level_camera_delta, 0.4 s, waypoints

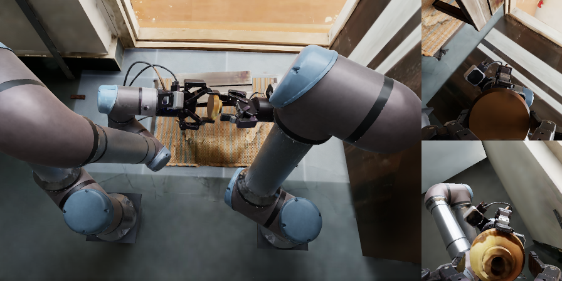R 17 755 361, -96 -26 -5, -16 43 89, 87. L 13 753 360, 96 27 5, 17 -74 65, 82. Camera 1170, 0 95 32, 100 0 0

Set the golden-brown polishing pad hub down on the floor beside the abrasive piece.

R500500500500500500501 L472491498500500500460
